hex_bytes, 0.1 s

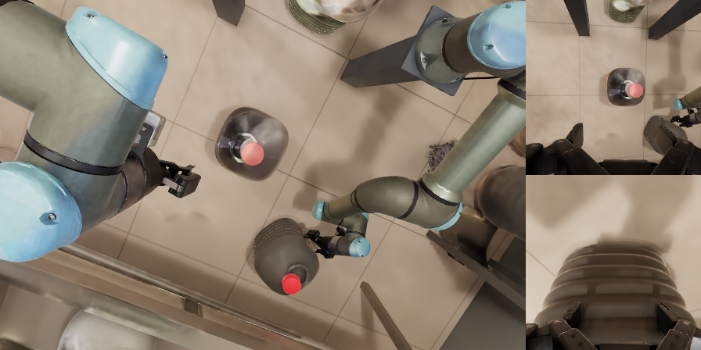R 282 1359 -639, -45 83 -34, 60 0 -80, 88. L -140 543 -96, 10 99 -5, 90 -12 -42, 87. Camera 1531, 4 97 -22, 100 -5 0

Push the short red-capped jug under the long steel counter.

80580F802800800800000800800800800800800019
